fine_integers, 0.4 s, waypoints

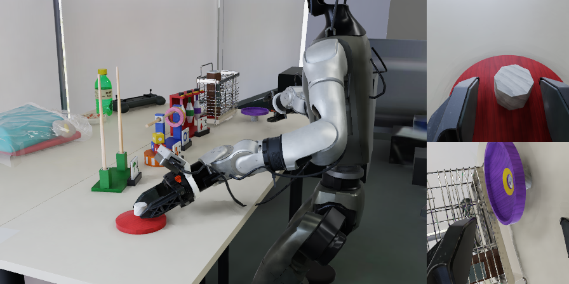R 243 -363 53, 65 -65 -40, -28 29 -92, 57. L 266 422 28, 66 65 -38, 71 -71 1, 41. Camera -159 1178 400, 34 -90 -27, -93 -35 0
24342,-36282,5315,-8842,21495,-14024,5722,26573,42174,2830,-21348,-8856,-14315,4149

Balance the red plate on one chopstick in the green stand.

24340,-36288,5318,-8853,21482,-14049,5778,26706,42191,2897,-21332,-8792,-14359,3795
